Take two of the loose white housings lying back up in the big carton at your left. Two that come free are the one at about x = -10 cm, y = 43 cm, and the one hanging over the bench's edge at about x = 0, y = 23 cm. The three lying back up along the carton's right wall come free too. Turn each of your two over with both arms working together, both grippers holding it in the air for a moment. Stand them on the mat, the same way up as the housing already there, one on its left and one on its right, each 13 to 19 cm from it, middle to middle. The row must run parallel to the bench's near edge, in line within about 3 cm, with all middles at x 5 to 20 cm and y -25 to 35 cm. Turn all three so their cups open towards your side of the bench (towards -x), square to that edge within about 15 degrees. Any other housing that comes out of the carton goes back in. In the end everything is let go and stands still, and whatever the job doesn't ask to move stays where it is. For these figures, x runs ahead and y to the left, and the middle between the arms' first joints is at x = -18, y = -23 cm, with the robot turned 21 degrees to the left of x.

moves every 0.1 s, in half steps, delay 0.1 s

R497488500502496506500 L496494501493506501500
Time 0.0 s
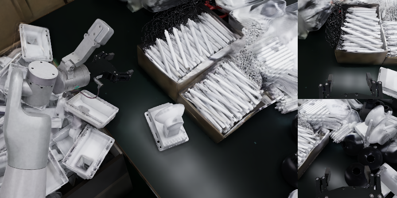C564 R596679297529557577593502464071e556673176 L481684366558560556570499429070e429676260

R493476498505494512500 L491488502484510503500
R490476498506490516500 L482486510480514507495
R481484503508486522500 L481488508475518508495
R474492503507484520500e535482479 L476490509474518509494
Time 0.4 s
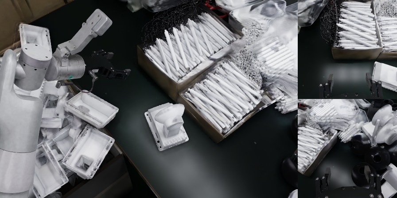C564 R593676297517557581595514471071e557673176 L479683366561567542564490424068e421671270

R467498504505482519500e542478473 L475492508474518509500e419426581
R457504505502478512500 L474494506474518509495e422416575
R440506509501476510500 L467500507475518513500
R432504515497476505500 L470500504476516512500
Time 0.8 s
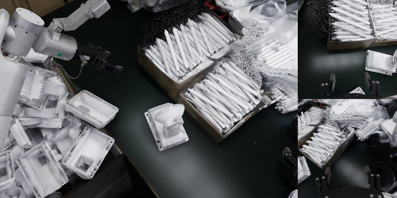C564 R584675299498555584595527485071e564669173 L475681366561577519553478418062e406657286

R432500518496476501500e550480510 L473498505479516512500
R448496515497482500500e554476505 L477498504485512510500
R456500513494484492500 L471500503486510512495
R442500518489480491500 L470502499480512514495
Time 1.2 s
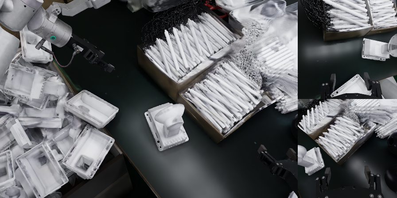C564 R571676301484557581596528499071e571667175 L470681366556583500546469417060e400641297

R450496518494484492500 L470502502486508514500
R450492521494486492500e529492544 L462502501489506517500
R440496522488484489500e553476554 L457506489485508520500
R457492518493488488500 L459502498491504518500
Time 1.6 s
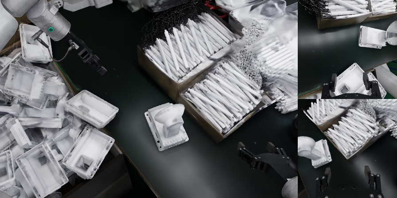C564 R558677305478564574597524508071e576666183 L464683364547587486544463418057e397626303

R463492518490488485500 L458506493500496521494
R441496520486484486500e563454575 L451516481503490526494
R466492518493488485500 L467512483501494517500
R471488522493490485500 L473514481506488513500e472474479
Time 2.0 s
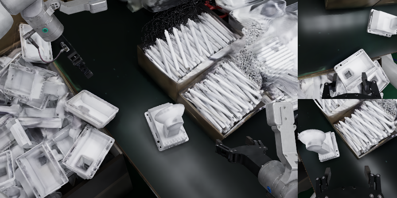C564 R548677307476572565597517516071e586659195 L455685362533593486552470420051e394617303

R447496521484488484500e527458592 L468518477511480517500e462438470
R436490530485484482500e521452613 L460520474514476520495
R442488533485484479500 L462518477518472519495e462452461
R439488533485486479500 L464520473520468517494e463472456
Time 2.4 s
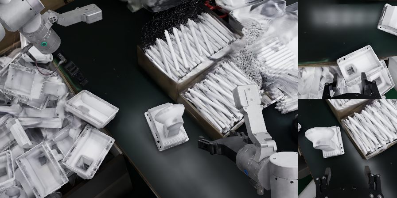C564 R537678311479582554597509523071e590652212 L450689358525597497564481426048e389610298

R439488530486488480500e503420612 L467522470518468516500e466484456
R464488522493492488500e511428572 L477518475512478511500e477490470
R480488522494494487500 L481518477509482508500e482492476
R471496519490494488500 L487516482509484505500
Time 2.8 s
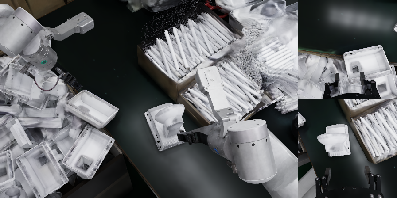C564 R527677315485589544596502529071e590639231 L445692355517598512577494437044e383606292

R466494518491492489500e488438560 L490514485507486505500
R474496516495496491500e494434546 L491512486505490503500
R487496516498498491500 L495512491505492503495
R486500512498496494500 L495512491503494503495
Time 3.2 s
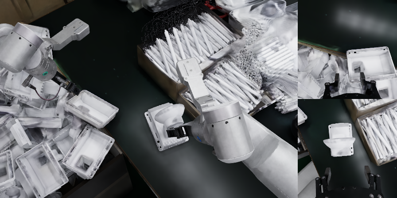C564 R521677317489592537594498533071e588629241 L443694353512597519583500445043e381605289

R488502507496498495500 L499510493501496502500
R490504506496498495500e498450523 L498510494503494500500
R491502508e500442521 L498510494503494500500
R497498513500498494500 L496510493501496502500
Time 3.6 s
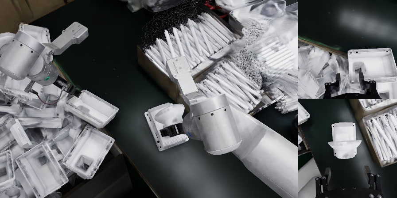C564 R518679318490594534594497534071e586624245 L443696352511597522586503448040e381605288

R495500509497498497500 L498508494501496502500
R494502505e495472512 L499506496
Re498474507 L500504497
R505496503
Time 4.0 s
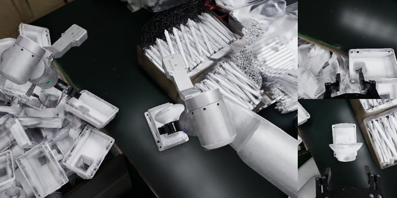C564 R517679319491594533593496535071e585618248 L443697352509597523587504450040e381605288

hold
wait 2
R497512500 L500512494496502501500
R494524500 L501524489493504504500
R492538499499500498500e492490509 L501538492488504505500
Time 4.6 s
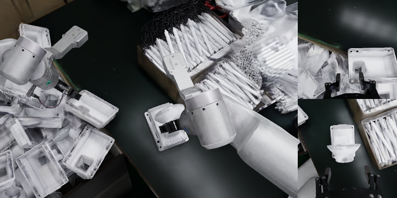C564 R517680320492594534593495535071e585617248 L443699351509597522586503450040e382605289

R491546505e489488512 L502548496485504504500
R499524508 L501530502491502505500
R498520507 L503526503
R495522507 L502530506
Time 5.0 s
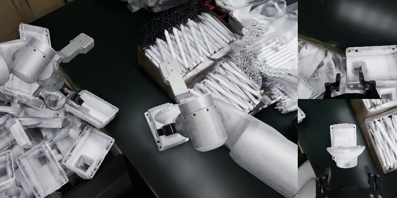C564 R516686321493594534593494535071e583617250 L443706350506599515585502448040e385608294

R495526504 L501532502
R497522503e494496505 L501526502
R498514501e497488505 L500516500
R501508504 L501512502
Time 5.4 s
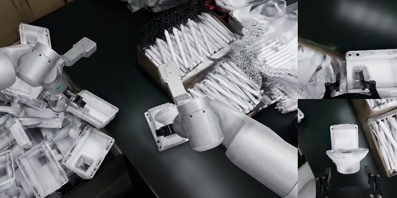C564 R516691322492594533593495535071e582618250 L443711351506599514585502448040e386609296

R500508506 L500512503
R498510504 L501514502
R497512503 L501514502
R497512500 L501514502
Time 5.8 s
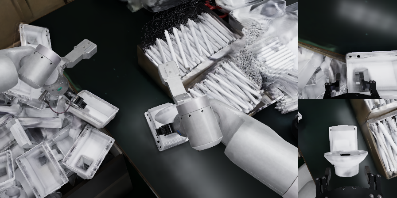C564 R516692323493594534593494535071e581618251 L443713351506599514585502448040e387610297

R497512500 L500514503
R498508501500500500460 L500508503500500500460
R497504500500500500460e498490504 L499506498500500500460
R499502498500500500460e498490504 L499502498500500500474
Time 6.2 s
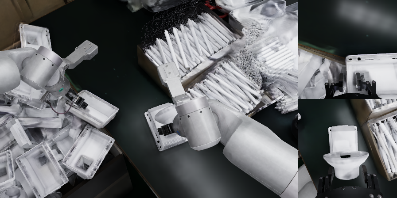C564 R516693323493594534593494535053e581619251 L444715352506599515585502448018e388611298

R500500500500500500460 L499500498500500500490
R500500500500500500460 L500500500500500500490
R500500500500500500460 L500500500500500500490
hold
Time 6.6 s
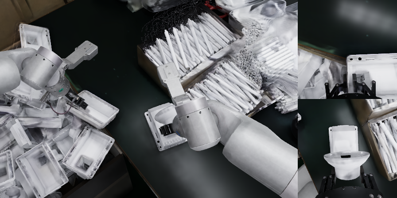C564 R516694323493594534593494535047e581617251 L444715352506599515585502448010e388610297

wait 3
R502492499500498500490 L502488499
R502484496500496500490 L502476496497500500490
R508482491500484500490 L504458499499502498490
R513484487500472500490 L504446502503500497490
R521490485501468502490 L501438502509500495490
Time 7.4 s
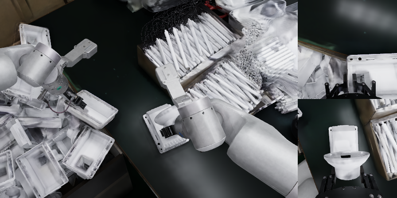C564 R516692322490594532590494544047e583615250 L444710350506599513585502447010e386609295

R521494485501466502490e530462480 L498432501510500494490
R521498482500466500490e524446485 L493428501512500493490
R527494488503466497490 L492424499514500491490
R517494496502480499490 L493450501510500494490
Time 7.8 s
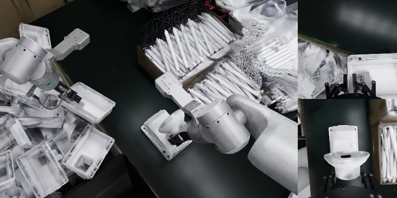C564 R519691318481594529575495566047e588609246 L443697350510597520585502448010e381605288

R513496494502482499490 L493450501512500493490
R512498493502474499490e503448497 L492434496515500490490
R515498493500478500490e500446497 L489436499515500490490
R519494497502478499490 L509440508508500485490
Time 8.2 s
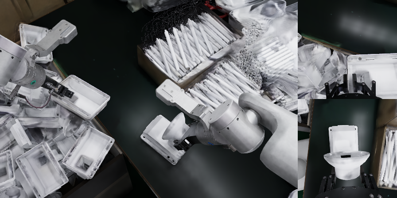C564 R521691316476594525563495577047e590603245 L440686349516595528585501447010e376601278

R513494497502472499490 L526436515502498477490e495484481
R514496498502478499490 L525442518502498480490e498484491
R514496498502476499490 L526456525501496476490
R513498494502466499490 L544456528499496467490
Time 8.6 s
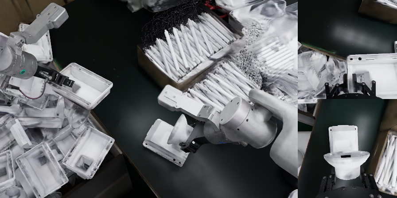C564 R523691314471593521548495588047e589596244 L446675351529591530585490448010e375599274

R512498498502480499490 L526470522500496479490
R508496501500480500490 L534472521502496477490
R509498498500468500490 L547466526500496469490
R513498500502464499490 L553464529499496464490
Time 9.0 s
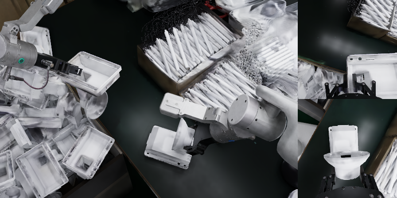C564 R525691313467593515529495596047e588593245 L453669355546584530582473450010e375600274

R510498499502464499490 L552468527499496464490
R507498499500464500490 L550470526498496463490
R506500500500464500490e489510512 L552472524499496462490
R505500503502464499490e489514515 L550474523500494463490
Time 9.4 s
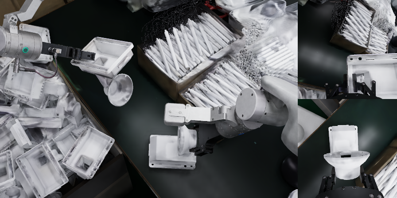C564 R527691312465593506501494600047e586591247 L465662360566568531573451453010e376601277

R497500503500464500490 L551476520499494464490
R495500504500464500490 L549480519497496466490
R495502507500464500490 L550482516496496464490
R496504508500464500490 L548484514498496463490
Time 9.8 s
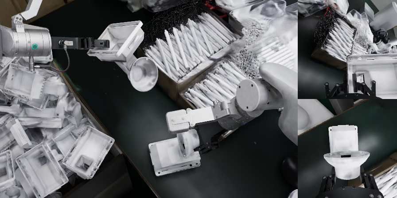C564 R527690313465594497474494596047e583593250 L475656364581548533559432456010e377602281

R493502511500464500490 L547486513499496464490
R491502511498464501490 L549488511497494466490
R487504513498462501490 L549488509497494466490
R487512513500470500490 L549492506499496464490
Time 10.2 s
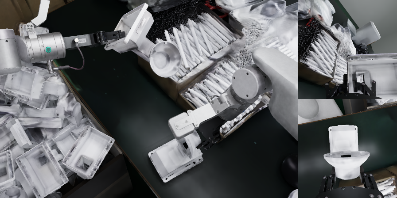C564 R527690314467593486449494586047e576596255 L485653367590525537540418459010e380605287

R488518510500478500490 L548494504499496464490
R493518504500488500490 L547498500499496464490
R494516500 L547498500499496464490
R497510500501500502525 L546502496497496466491
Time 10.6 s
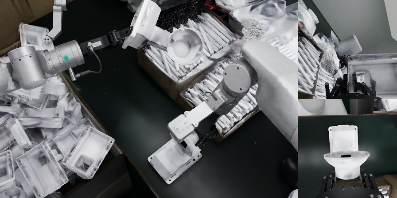C564 R526693316470594482437495578047e571600258 L495650368592500540518410460010e386610295

R497504500498500501525 L545502491499494464491
R499502498498500501521 L542508485499494464491e537564526
R497502500500500500506 L543512480499496464491e536580515
R503488500508500506500 L529516478498494470491
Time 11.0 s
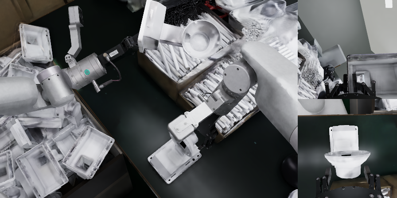C564 R526694316470594482437495578070e572600258 L504650366587476544495409460010e393619301

R508476501513500513500 L522518476499494474491
R520466502516502513500 L511510488498498486491
R518468503515502511500 L506504498
R517470501512500508500 L498496504e494516487
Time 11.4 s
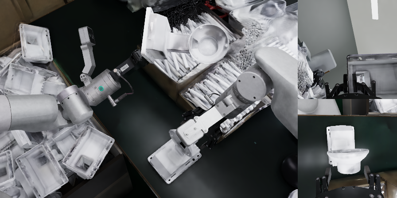C564 R527690316462592490438483577070e578597254 L508653362581465546483410461010e398630302

R513476503511500507500 L498496504e494520484
R506484500507500505500
R504488502504500505500
R504488502507500505500
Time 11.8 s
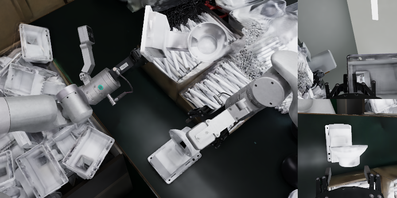C564 R529686316458591495439476576070e583594250 L507652363581464546483410460010e397632300

R505486503507502505500 Le496522483
R507484502507500505500 Le493526480
R505484503507500505500 L496504501
R504488502504500505500
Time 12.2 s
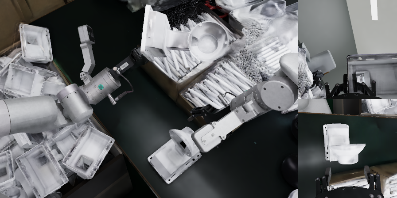C564 R530684316455590499440471575070e586594247 L508652363581464546483410460010e396635298

R501494502
Le498514488
Le497512490
hold
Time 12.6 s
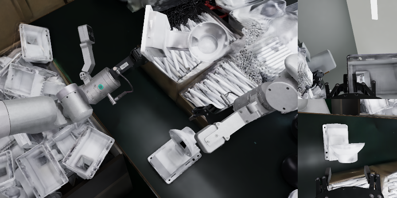C564 R531683316454589500440469574070e587593246 L508652363581464546483410460010e396635297

hold
hold
hold
hold
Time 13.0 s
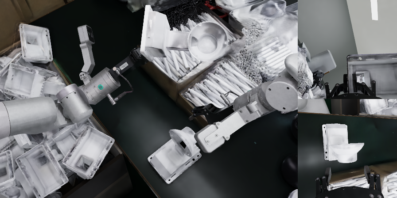C564 R531683316454589500440469574070e587593246 L507652363581464546483410460010e396636297

hold
hold
R509482508501504507500
R517464517503508516500
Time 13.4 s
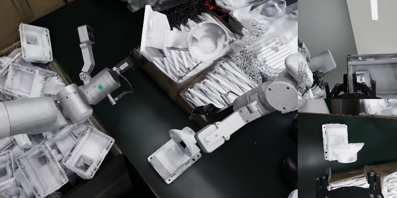C564 R531682316453588501441468574070e587594246 L507652363581464546483410460010e396636297

R526460528502514524500
R524464532500518531500
R523472533500518531500
R520474530500518531500
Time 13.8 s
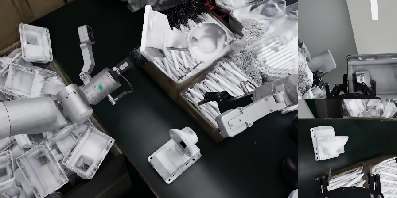C564 R534673322438578508456457579070e591597243 L507652363581464546483410460010e396636297

R519474529500518531500
R519476529500518531500
R517478527500518531500
R517478527500516531500
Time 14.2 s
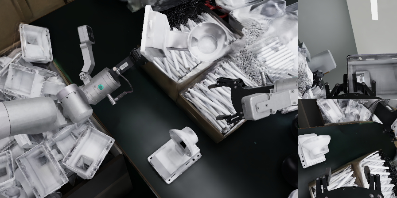C564 R538667329423561517477448582070e593603242 L507652363581464546483410460010e396636297

R517478527501516533500
R516478526501518533500
R516480523500518531500
R516478523500516531500
